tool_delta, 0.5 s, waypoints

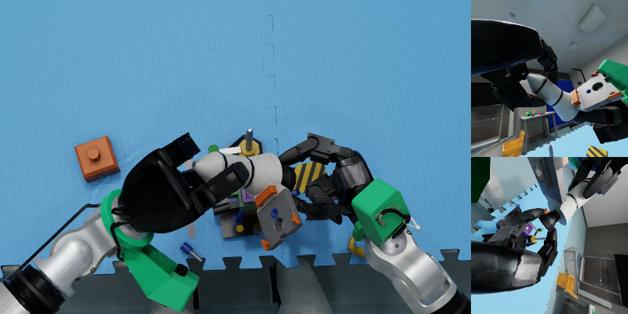R 58 805 215, -100 2 3, 2 -9 100, 35, tips -3 60 135, -4 103 133, -43 38 56. L -10 745 208, 63 42 66, -64 76 12, 37, tips 10 -63 134, 7 -106 135, -37 -38 67. Camera 1040, 0 96 29, 100 0 0

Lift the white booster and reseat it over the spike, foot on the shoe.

R506500506499500499465t500500500i500501500m500500500 L500500500500500500463t500500500i500500500m500500500
